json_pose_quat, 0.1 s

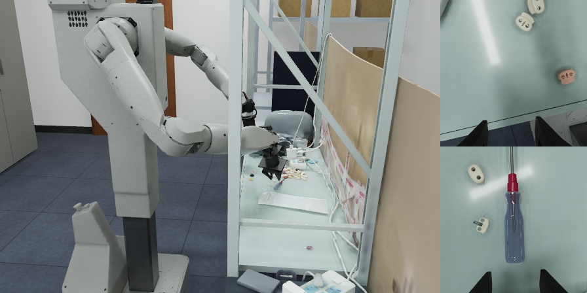R 610 -19 64, 18 40 -90, 92 -40 0, 33. L 510 229 101, 19 -5 -98, -26 -97 -1, 33. Base. Camera 541 -1618 782, -10 93 -34, 99 10 0
{"right": {"position": [0.610, -0.019, 0.064], "rotation": [0.120, -0.816, -0.534, -0.187], "gripper": 0.033}, "left": {"position": [0.510, 0.229, 0.101], "rotation": [0.010, 0.987, -0.130, 0.098], "gripper": 0.033}, "base": [0.000, 0.000, 0.000]}

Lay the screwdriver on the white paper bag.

{"right": {"position": [0.611, -0.014, 0.062], "rotation": [0.122, -0.811, -0.544, -0.178], "gripper": 0.032}, "left": {"rotation": [0.009, 0.987, -0.130, 0.099]}}
